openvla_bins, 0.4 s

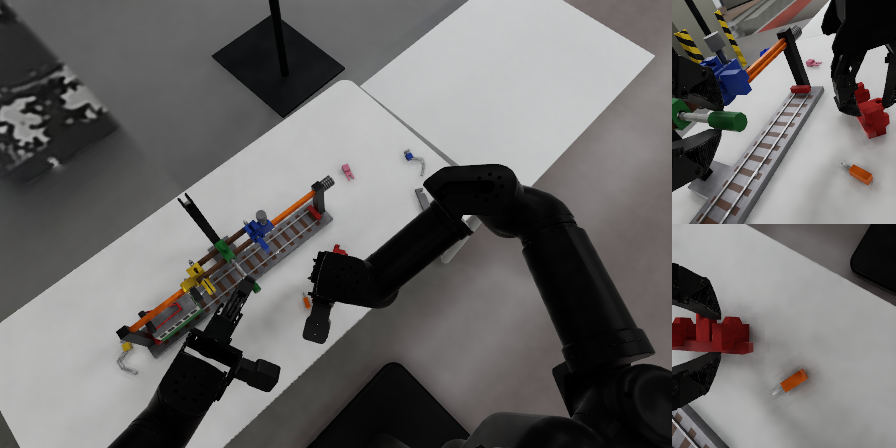R -8 131 1024, 4 15 99, -96 -25 7, 33. L -193 130 894, 16 -49 86, -51 70 49, 17. Camera 1053, 0 -39 -92

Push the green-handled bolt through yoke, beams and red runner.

128 126 125 128 128 128 0 128 128 128 128 128 128 0
